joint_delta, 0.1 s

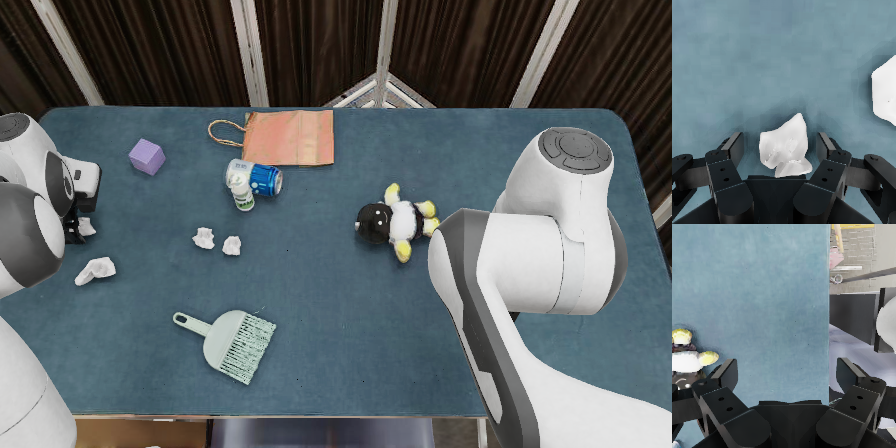R joints -1 -40 -1 -154 -1 111 45, 322 -261 304, -4 0 -100, -100 2 4, 85. L joints 23 34 1 -116 1 150 64, 544 500 18, -1 2 -100, -100 -7 1, 66. Camera 12 -42 1079, 46 1 -89, 4 -100 1

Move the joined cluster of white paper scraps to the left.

L510496488504487486522499
